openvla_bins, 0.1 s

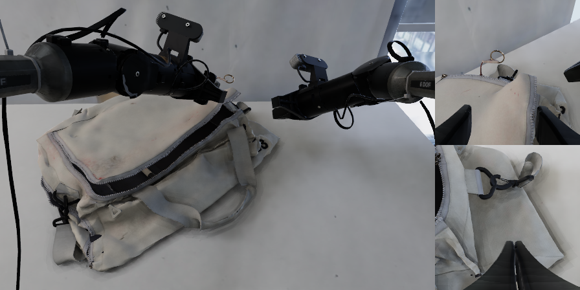R 138 -72 674, -57 16 80, 81 0 58, 0. L -31 -119 565, 42 -11 90, 84 42 -34, 52. Camera 484, -1 -77 -64

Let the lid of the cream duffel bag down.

128 128 128 128 128 128 0 131 127 133 127 128 128 138
